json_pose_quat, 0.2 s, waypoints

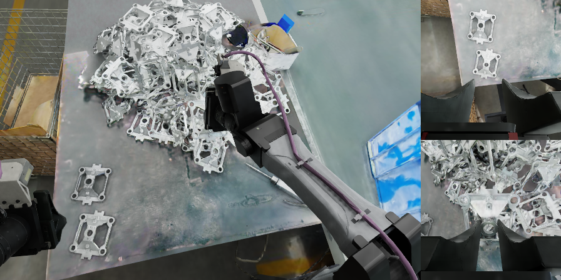R 467 -95 195, 80 15 -59, 0 -97 -26, 27. L 279 278 249, 62 -10 -78, -17 -99 0, 46. Camera 124 -4 763, 43 -11 -90, -25 -97 0
{"right": {"position": [0.467, -0.095, 0.195], "rotation": [0.115, -0.889, 0.060, -0.440], "gripper": 0.027}, "left": {"position": [0.279, 0.278, 0.249], "rotation": [0.028, 0.940, -0.079, 0.331], "gripper": 0.046}}

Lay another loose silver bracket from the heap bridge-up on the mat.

{"right": {"position": [0.465, -0.099, 0.205], "rotation": [0.115, -0.884, 0.063, -0.448], "gripper": 0.000}}
